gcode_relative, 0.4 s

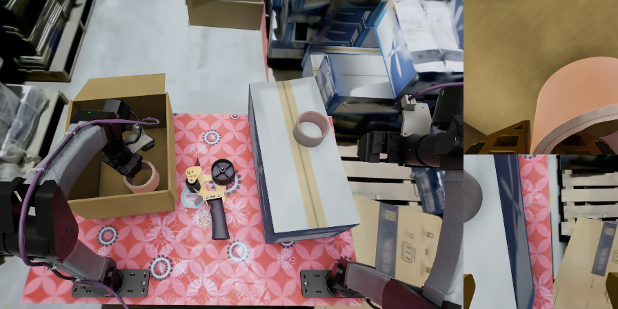R 271 -356 303, 46 1 -89, -3 -100 -2, 93. L 301 281 85, -5 -2 -100, -55 -83 5, 10. Camera -7 2 850, 43 -2 -90, 0 -100 2

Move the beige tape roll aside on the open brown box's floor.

T2 G91 G1 X-14.7 Y-9.0 Z-22.8 A-2.2 B1.5 C-0.8 S0.0
